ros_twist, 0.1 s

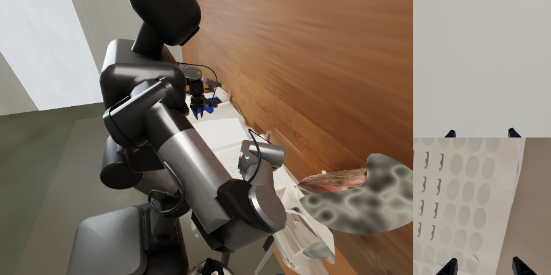R 312 -173 99, 15 26 -95, 16 -96 -23, 38. L 270 422 90, 4 -23 -97, -87 -48 8, 35. Camera 0 -574 752, 24 74 -63, 95 -31 0

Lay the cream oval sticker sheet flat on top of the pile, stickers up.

right_twist: {linear: {x: -0.068, y: 0.002, z: 0.089}, angular: {x: 0.25, y: -0.17, z: 0.05}}
right_gripper: {position: 0.039}
left_twist: {linear: {x: 0.025, y: -0.076, z: 0.080}, angular: {x: -0.11, y: 0.09, z: 0.73}}
left_gripper: {position: 0.035}
